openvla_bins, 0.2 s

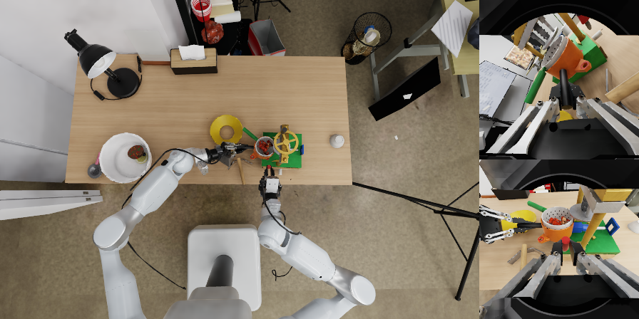R 125 34 998, 4 -76 65, 100 5 0, 15. L 28 -57 1052, 91 -23 35, -3 80 60, 16. Camera 1127, 0 -13 -99

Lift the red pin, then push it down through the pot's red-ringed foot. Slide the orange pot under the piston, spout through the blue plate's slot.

128 128 128 128 128 128 0 144 129 128 128 128 128 0
